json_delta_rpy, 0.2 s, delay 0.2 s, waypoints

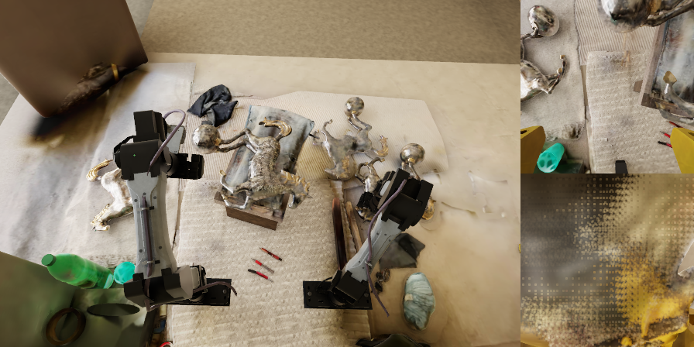R 348 -437 0, 15 -17 -97, -47 -88 8, 72. L 276 257 426, 46 -1 -89, -4 -100 0, 94. Camera -119 41 1095, 49 -1 -87, 2 -100 2

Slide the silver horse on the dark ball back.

{"right": {"position": {"x": 2.1, "y": 1.5, "z": -8.0}, "rotation": {"roll": 0.7, "pitch": -0.6, "yaw": -0.4}, "grip": 0.33}, "left": {"position": {"x": -0.1, "y": -0.4, "z": -0.3}, "rotation": {"roll": 0.1, "pitch": 0.0, "yaw": 0.2}}}
